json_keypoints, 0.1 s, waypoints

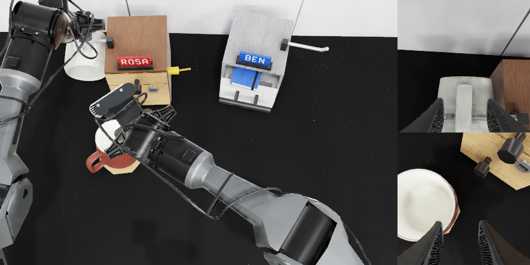R 361 102 132, 47 21 -86, 57 -82 11, 30. L 551 226 207, 61 4 -80, 5 -100 -1, 38. Camera 22 -14 884, 40 -1 -92, -2 -100 0
{"right": {"points": [305.2, 75.7, 234.6, 347.1, 122.0, 129.1, 375.7, 81.0, 134.5]}, "left": {"points": [478.5, 220.7, 301.9, 552.7, 196.8, 206.2, 549.6, 254.5, 206.8]}}

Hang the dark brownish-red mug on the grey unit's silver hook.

{"right": {"points": [303.0, 86.2, 225.4, 346.7, 128.1, 118.8, 376.8, 88.9, 127.6]}, "left": {"points": [479.8, 221.6, 302.7, 553.4, 197.4, 206.6, 550.0, 255.7, 207.1]}}
